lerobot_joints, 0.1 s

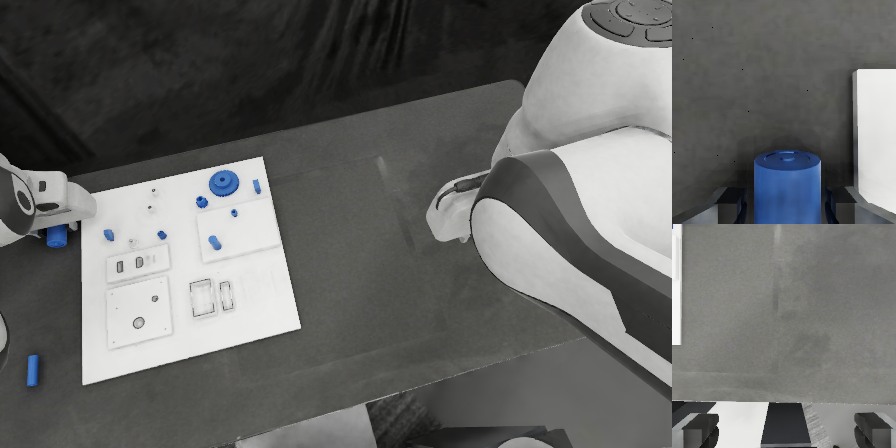R joints 1 -37 -1 -158 -1 119 46, 325 -249 316, -4 -1 -100, -1 -100 1, 78. L joints 18 54 -4 -87 5 141 61, 676 435 20, 0 0 -100, -5 -100 0, 43. Camera 167 8 790, 41 -12 -90, -30 -95 -1
{"right_j1.pos": 0.7, "right_j2.pos": -37.3, "right_j3.pos": -0.5, "right_j4.pos": -158.3, "right_j5.pos": -0.8, "right_j6.pos": 118.8, "right_j7.pos": 46.0, "right_grip.pos": 99, "left_j1.pos": 18.5, "left_j2.pos": 54.0, "left_j3.pos": -3.8, "left_j4.pos": -86.6, "left_j5.pos": 4.7, "left_j6.pos": 140.8, "left_j7.pos": 60.5, "left_grip.pos": 56}

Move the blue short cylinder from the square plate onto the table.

{"right_j1.pos": 0.7, "right_j2.pos": -37.3, "right_j3.pos": -0.5, "right_j4.pos": -158.3, "right_j5.pos": -0.8, "right_j6.pos": 118.8, "right_j7.pos": 46.0, "right_grip.pos": 100, "left_j1.pos": 18.7, "left_j2.pos": 52.7, "left_j3.pos": -4.0, "left_j4.pos": -87.7, "left_j5.pos": 4.6, "left_j6.pos": 140.8, "left_j7.pos": 60.7, "left_grip.pos": 55}
